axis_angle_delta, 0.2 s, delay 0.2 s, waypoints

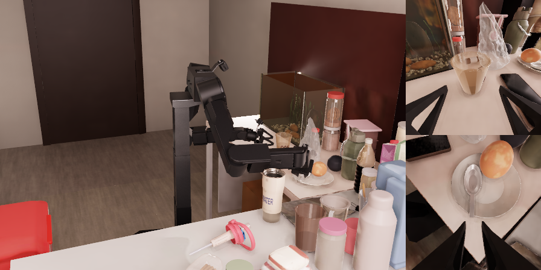R 509 -366 67, 29 47 -83, 85 -53 0, 29. L 505 74 71, 94 -27 -20, -27 -96 0, 99. Base. Camera -204 -2019 896, 15 93 -34, 99 -16 0

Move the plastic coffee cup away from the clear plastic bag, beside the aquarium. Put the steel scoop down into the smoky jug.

right position: 0.8 1.4 -1.2; gripper: 3.0
left position: 3.3 -0.2 -0.9; rotation: -0.38 -0.76 0.53 1.7
base: 0.0 0.0 0.0
